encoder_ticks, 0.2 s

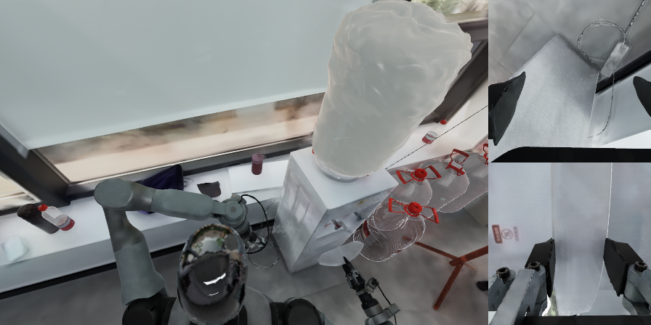R joints -138 35 59 88 127 -28 -66, 260 -506 456, 93 36 0, 0 -1 -100, 36. L joints 117 68 -106 -119 -10 -23 57, 278 -86 570, 1 -28 -96, 48 84 -24, 92. Camera -65 -62 1529, 64 3 -77, 4 -100 0
478,2445,2718,3046,3493,1731,1301,36,3376,2819,844,693,1939,1783,2692,92

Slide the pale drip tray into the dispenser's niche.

473,2417,2707,3043,3511,1743,1298,0,3376,2819,844,693,1939,1783,2692,92
